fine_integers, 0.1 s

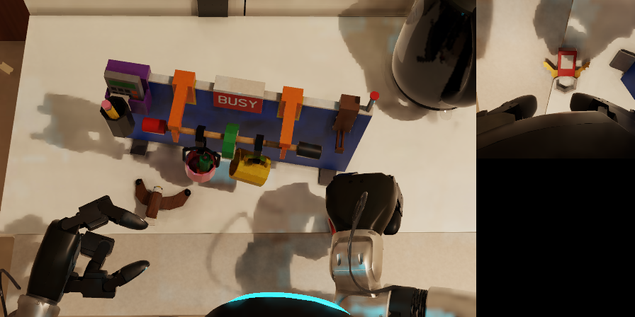R 291 -136 74, 8 -23 -97, 95 31 0, 34, tips -30 62 127, -28 103 123, -56 44 54. L 189 143 199, 22 -97 -12, 94 17 31, 33, tips 7 66 131, 5 107 135, 43 41 59. Camera 16 30 871, 40 2 -92, 10 -100 2
29105,-13613,7414,17251,23693,-2123,3351,-3040,6207,12706,-2780,10316,12267,-5606,4433,5387,18937,14348,19851,12975,11786,-7649,3297,717,6560,13125,454,10670,13509,4301,4094,5878

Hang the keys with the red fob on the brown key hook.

29216,-13651,7532,17243,23637,-2130,4012,-3037,6236,12702,-2771,10287,12261,-5605,4433,5384,19669,16330,18977,16367,11528,-6926,2966,718,6552,13126,456,10678,13511,4300,4095,5865
